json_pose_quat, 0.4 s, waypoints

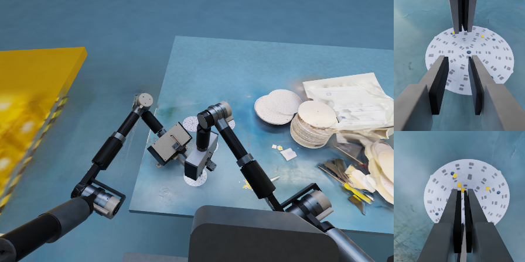R 488 60 31, -1 1 -100, -91 40 1, 2. L 517 96 17, -48 -69 -54, -82 57 0, 16. Camera -5 49 883, 63 3 -78, 8 -100 2
{"right": {"position": [0.488, 0.060, 0.031], "rotation": [0.002, -0.546, 0.838, 0.008], "gripper": 0.002}, "left": {"position": [0.517, 0.096, 0.017], "rotation": [0.425, 0.406, -0.777, 0.225], "gripper": 0.016}}

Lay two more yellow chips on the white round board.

{"right": {"position": [0.488, 0.064, 0.024], "rotation": [-0.001, -0.564, 0.826, 0.002], "gripper": 0.000}, "left": {"position": [0.517, 0.098, 0.015], "rotation": [0.422, 0.408, -0.778, 0.223]}}
